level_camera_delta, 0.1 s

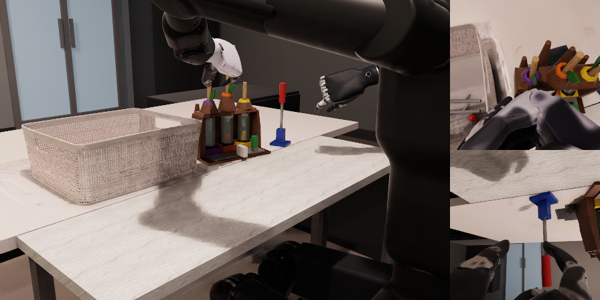R 272 233 1194, -37 65 67, -87 0 -49, 36, tips 7 91 171, 8 148 180, -12 101 122, -23 102 122, -37 101 124. L -24 150 1107, -32 77 56, 87 1 49, 30, tips 29 108 163, 31 161 168, 30 111 106, 50 114 101, 65 118 97. Camera 357, 0 28 96, 100 0 0

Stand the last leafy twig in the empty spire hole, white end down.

R500500500500500500504t500501500i500500500 L495483465502498501510
